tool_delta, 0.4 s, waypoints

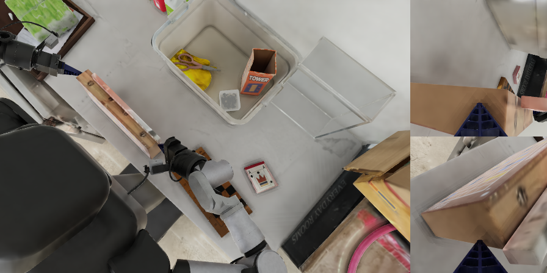R -169 852 82, -70 63 34, -5 -52 85, 0. L -473 853 359, 84 54 -8, 54 -84 -4, 0. Camera 1019, 0 99 13, 100 0 0

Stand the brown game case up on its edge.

R522494506496495491500 L481495494492503507500
